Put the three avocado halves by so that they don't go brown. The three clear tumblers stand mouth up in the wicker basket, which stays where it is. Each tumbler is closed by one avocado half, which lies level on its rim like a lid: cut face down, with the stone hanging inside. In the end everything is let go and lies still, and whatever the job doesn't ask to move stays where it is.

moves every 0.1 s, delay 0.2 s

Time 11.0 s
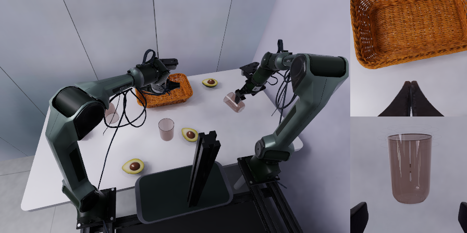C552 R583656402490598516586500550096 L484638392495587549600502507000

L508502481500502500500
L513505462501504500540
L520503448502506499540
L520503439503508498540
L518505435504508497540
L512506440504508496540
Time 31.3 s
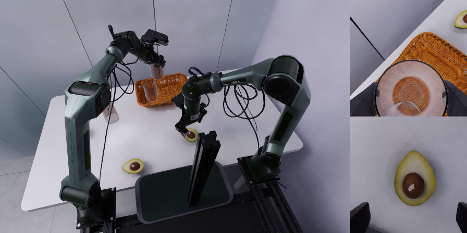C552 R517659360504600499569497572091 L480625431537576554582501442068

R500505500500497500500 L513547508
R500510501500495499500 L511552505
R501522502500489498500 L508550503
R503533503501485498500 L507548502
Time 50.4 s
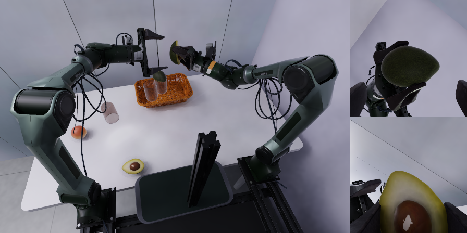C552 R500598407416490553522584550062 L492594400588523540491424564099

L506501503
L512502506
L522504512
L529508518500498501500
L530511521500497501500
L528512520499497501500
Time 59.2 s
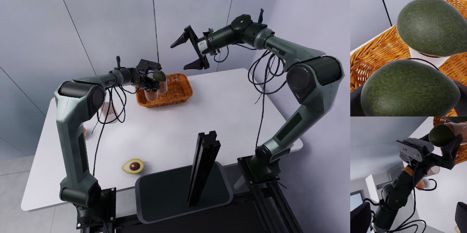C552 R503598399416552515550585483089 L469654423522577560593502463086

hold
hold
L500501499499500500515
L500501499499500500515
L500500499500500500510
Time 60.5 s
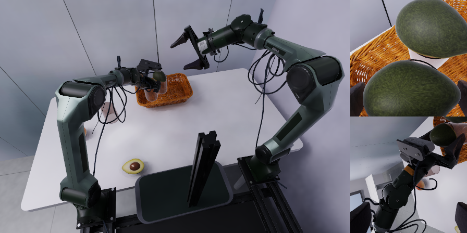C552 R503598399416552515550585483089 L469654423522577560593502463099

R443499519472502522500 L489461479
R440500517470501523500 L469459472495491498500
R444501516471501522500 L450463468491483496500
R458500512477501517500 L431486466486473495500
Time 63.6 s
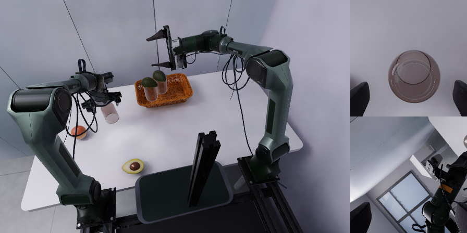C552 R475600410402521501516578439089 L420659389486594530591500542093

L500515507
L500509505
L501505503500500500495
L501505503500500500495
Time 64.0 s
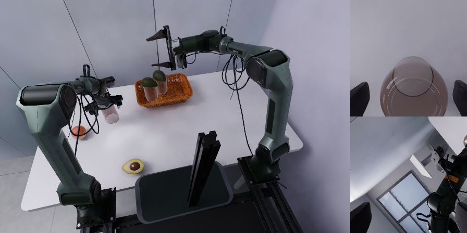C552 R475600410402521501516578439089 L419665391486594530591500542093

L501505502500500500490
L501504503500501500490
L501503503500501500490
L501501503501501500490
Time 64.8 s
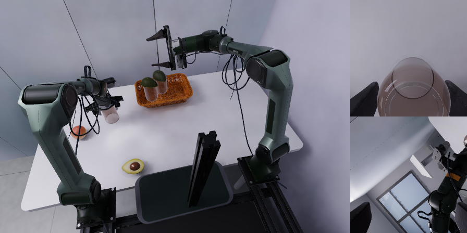C552 R475600410402521501516578439089 L419667392486594530591500542069

L500499500500500500490
L500499500500500500495
L500499500500500500495
L500500500500500500495
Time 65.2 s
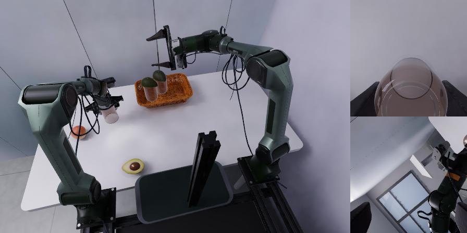C552 R475600410402521501516578439089 L419667392486594530591500542065

L500499500500500500505
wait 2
L500495500
L500491500
L501479500501499498500
L503467501502498496500
L515454505506493486500
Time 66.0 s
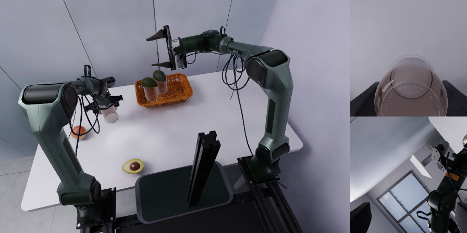C552 R475600410402521501516578439089 L419666392485594530591501542065

L525448509509490477500
L534448512511487469500
L540450515513487464500
L543450516514487462500
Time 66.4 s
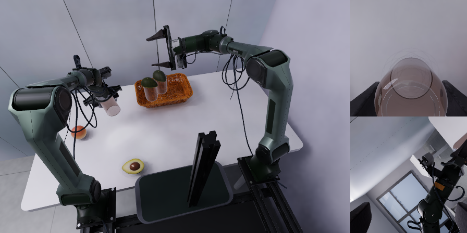C552 R475600410402521501516578439089 L424653394497594535586485548065

L544448516514487461500
L543442516514488460500
L542438515514489460500
L539433513514491460500
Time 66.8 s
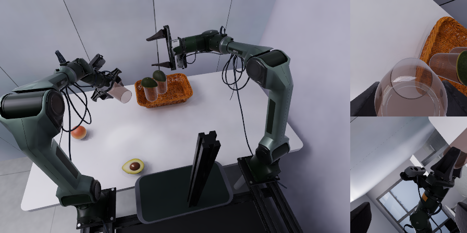C552 R475600410402521501516578439089 L437638399527583549564446555065

L536430511514492459500
L530434508513493463500
L524440505512494466500
L517453502509496474500
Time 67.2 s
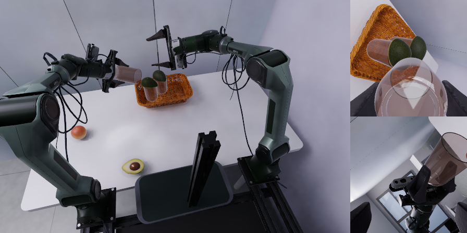C552 R475600410402521501516578439089 L449619405551557564528419551065

L511463500507497480500
L507477498504499488500
L504486497503500493500
L503493496502501496500
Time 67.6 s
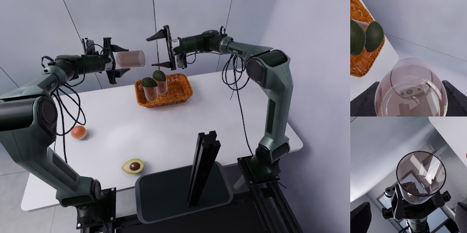C552 R475600410402521501516578439089 L454605407559536572501410544065

L502495496
L502495496
L503495496
L502496497
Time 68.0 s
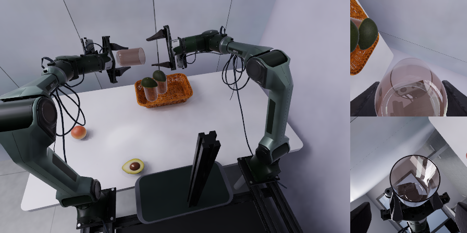C552 R475600410402521501516578439089 L454604407560534572498410543065

L502497498
L501498499
hold
hold
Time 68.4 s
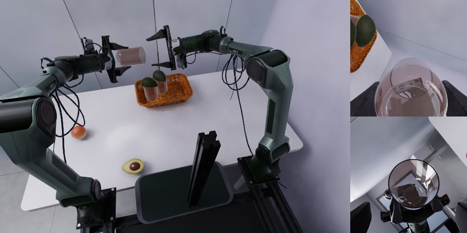C552 R475600410402521501516578439089 L455602406561532572497410542065

hold
R494501500
R488503500501501500500
R478505500
R469507502
R467509503
R468510504500502499500
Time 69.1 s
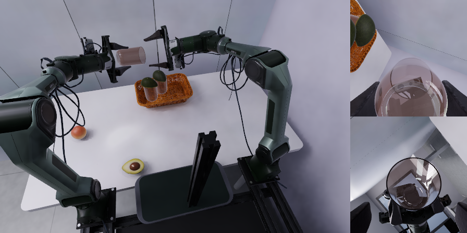C552 R471600409402521501516578440089 L455602406562532572497409542065

R474509504
R479508505
R487507504
R492507504
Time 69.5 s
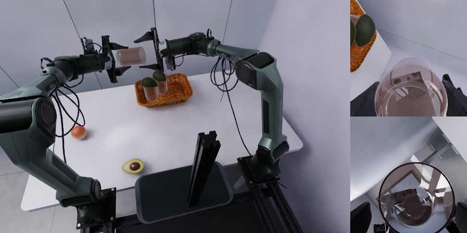C552 R462602409402521502516579440089 L455602406562532572497409542065

R496507504500501499495
R497506504500501499495
R497506504500501499490
R497505504500501499490
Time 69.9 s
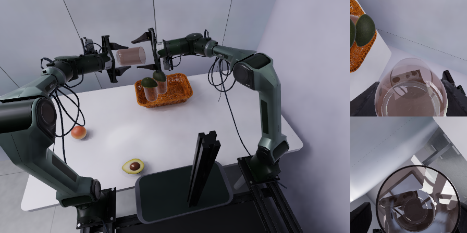C552 R460602409402521502515579440087 L455602406562532572497409542065

R498505503500501499490
R499503501500501499490
R499502500500500499490
R500501500500500499490
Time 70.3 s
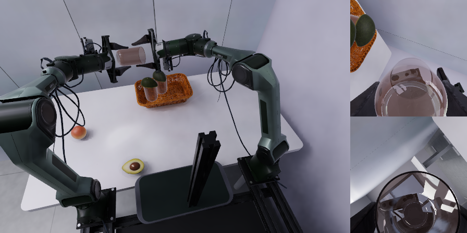C552 R460603410402521503515578440073 L455602406561532572497409542065

R500500500500500500490
R500500501500500500495
R500500501500500500495
R500500501500500500495
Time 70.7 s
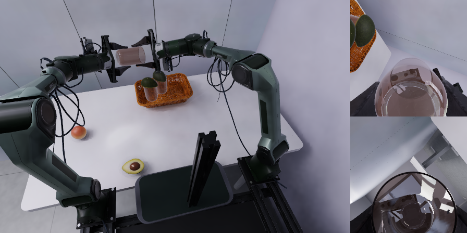C552 R460603410402522502516578440067 L454602406561532572497409542065

R501500501500501500505
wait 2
L500501500500500500528
L500501500500500500528
L500500500500500500518
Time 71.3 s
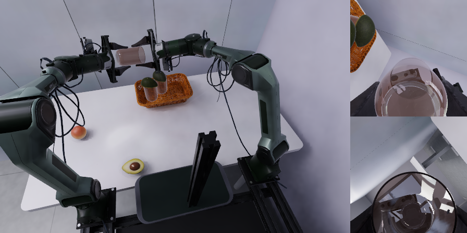C552 R459604410402522503516578440067 L454602406561532572497409542069

R500498499
R500498499
R500497499
R500497499
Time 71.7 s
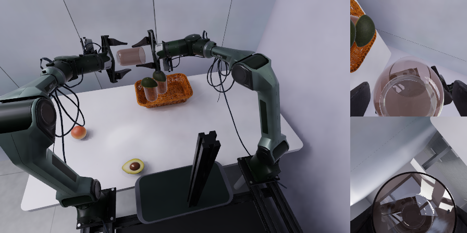C552 R460604410403522504516578439067 L454602406561532572497409542091

R510498500505498499500 L496499495
R519499501509498497500 L493498490499500501500
R529505504521495493500 L489503475495501501500
R537511509531493489500 L487510462491502502500
R537516511539491486500 L495531451483503503500
R534520511541489485500 L505547446478505504500
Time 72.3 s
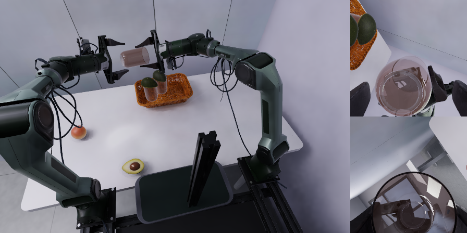C552 R465605411404526504521584450067 L452601402561533572497410544091

R532521511542487484500 L512559445474505505500
R532521511541486483500 L515562445472505506500
R533520511540484482500 L514561444472505507500
R534520512540484481500 L513559442473505508500
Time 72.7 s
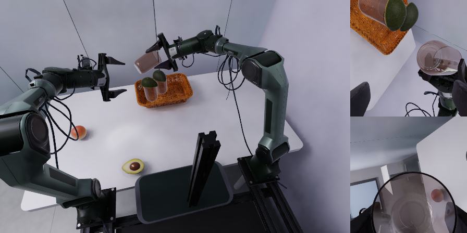C552 R476612415408539508539592494067 L452614385563550560503422563091

R536519512539483481500 L509557438474505509500
R537519512539482480500 L506556436474504510500
R538518513537480480500 L502553434475504511500
R539518513536479479500 L499551433475504512500
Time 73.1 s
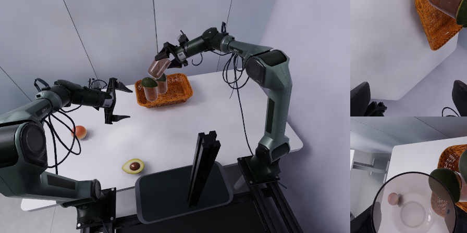C552 R486618419416553512553575539067 L456632366560570539512444582091

R541518513535478478500 L494548432476504514500
R542517513534477478500 L491546430477504515500
R540515511531478479500 L487540435479503514500
R538513510527479480500 L485534441482503514500
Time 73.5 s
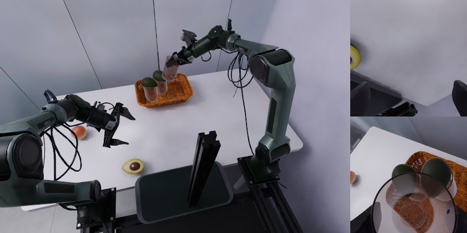C552 R498624424426565517553540575067 L456648344552584516521469593091

R530509507521484484500 L487525455486502511500
R524507505515487487500 L489519465489502509500
R515503503509493492500 L492511479494501506500
R509501502504497496500 L495506488497501504500
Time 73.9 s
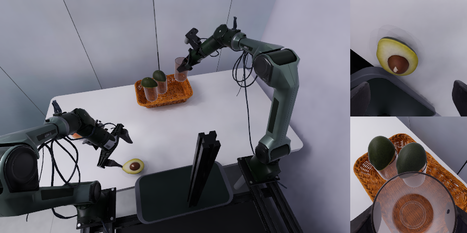C552 R508628426436574521538507592067 L452657327540591499527490596091

R506500501 L497504494498501503500
R505499501 L498503496
R504499500 L498503496
R504499500 L498503497
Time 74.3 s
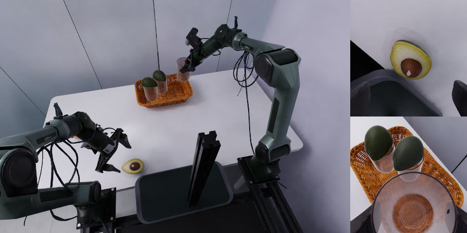C552 R510629427438575522534501594067 L451659324538593496528493596091

R503500500 L498503497
R503500500 L499502498
L499502499
hold
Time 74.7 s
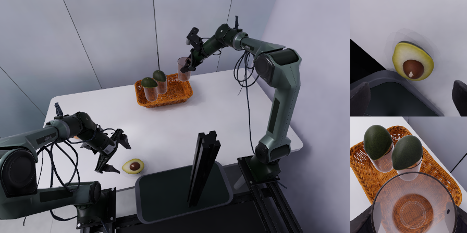C552 R511629427438576522534500594067 L451659323536593495529494596091

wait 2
R495507502
R490515504
R483530507
R477544510
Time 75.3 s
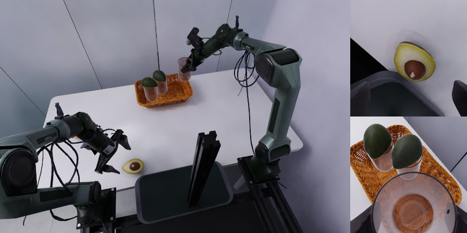C552 R511629427439576522534500594067 L451659323536593494529495596091

R477553508 L503506501501500499500
R481555506 L507512502501499498500
R488549505 L512523503
R492544505 L517530505501498497500
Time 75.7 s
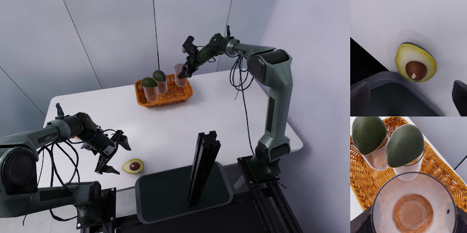C552 R507641429439577521534500594067 L451660322536593493529496596091

R494535504 L518532504501498498500
R495528503 L516530504
R495520502 L512524503
R496516502 L508519502
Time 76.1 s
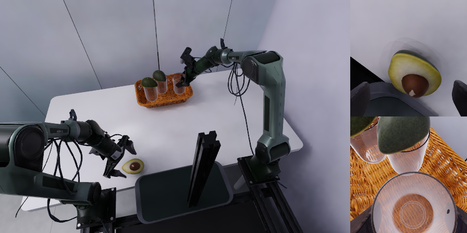C552 R506654430439576521533500594067 L455670323537593494528495596091

R496511501 L505511502
R497508501 L503505501
R497507501500500500519 L502501501501499500495
R497506501500500500519 L502499501500500500495
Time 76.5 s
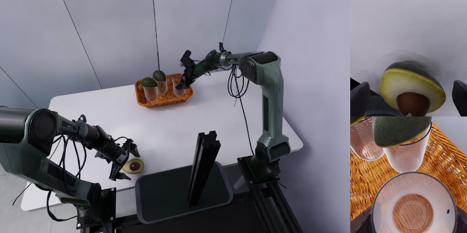C552 R505657430439576522533500594067 L457676323537593495527495596091

R497506501499501500512 L502499500500499500490
R497506501 L502499501500499500490
R497505501 L501499501500500500490
R497503501 L501499501500500500490
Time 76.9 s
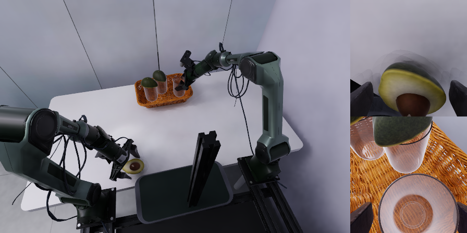C552 R505658430439576522533500594085 L458676323537593495527494596082

R497501501 L501499501501500500490
R498499501 L501499501501500500490
L500499501501500500490
L500499502501500500490
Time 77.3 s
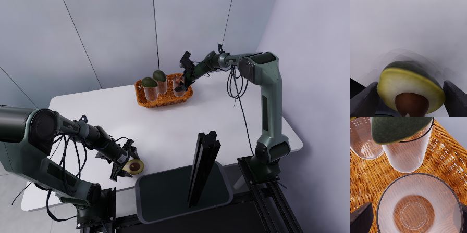C552 R505659430439576522533500594085 L458676323537593495527495596068

L500499502501500500495
L500499501500500500495
L500500501500500500495
L500500501500500500505
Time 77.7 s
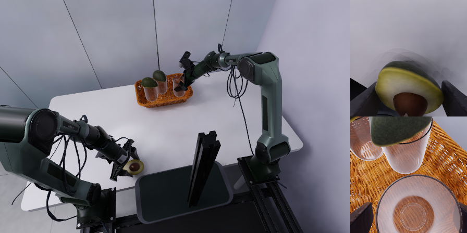C552 R504659430439576522534500594085 L458676323537593495527495596065

hold
hold
R502496499 L500495502501500499500
R505492498 L501490503
R509484496 L498479505503502501500
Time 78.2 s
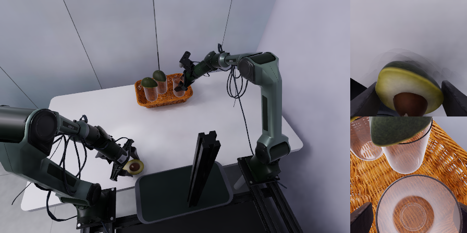C552 R504659430439576522534500594085 L458676323537593495527494596065

R513477494 L495470507505504503500
R517461488498501501500 L485473520514509509500
R521451482496502502500 L477481532522513515500
R513446471489507505500 L476488544529517518500
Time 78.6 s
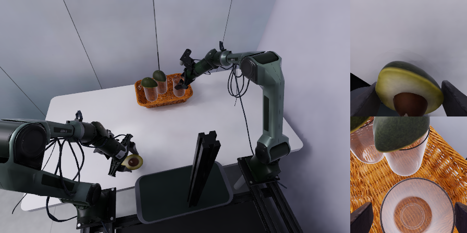C552 R505654430438575523535500594085 L457670326535593501529488595065

R505447462483511508500 L478490553534519518500
R494457454476515510500 L485485558536521517500
R486464448472516511500 L491480559537523516500
R481471444470516511508 L500473555537524515500
